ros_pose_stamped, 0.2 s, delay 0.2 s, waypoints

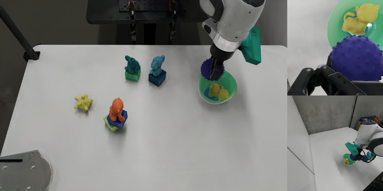R 499 189 141, -3 0 -100, 98 -21 -3, 77. Camera 956 -73 836, -46 1 -89, 2 100 0
pose: {position: {x: 0.4990, y: 0.1891, z: 0.1410}, orientation: {x: -0.779, y: -0.627, z: 0.013, w: 0.012}}
gripper: {position: 0.0766}

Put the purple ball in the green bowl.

pose: {position: {x: 0.5165, y: 0.1953, z: 0.1348}, orientation: {x: -0.778, y: -0.628, z: 0.001, w: 0.003}}
gripper: {position: 0.0362}
